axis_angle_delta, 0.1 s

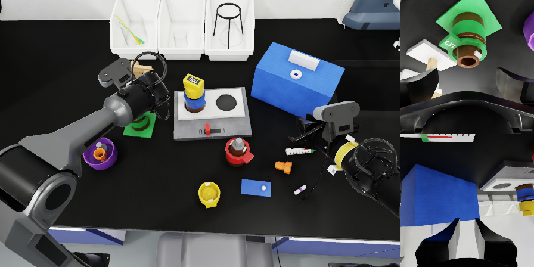R 340 -208 137, 82 31 -48, -30 95 9, 22. L 404 229 109, 42 44 -79, -73 69 0, 82. Camera -9 4 697, 48 6 -87, 4 -100 -4

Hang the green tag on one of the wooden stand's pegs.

right position: 0.0 0.0 0.0; rotation: 0.27 -0.29 -0.92 0.1; gripper: 2.2
left position: 0.4 -0.1 -1.8; rotation: -0.86 -0.02 0.51 0.3; gripper: 8.2
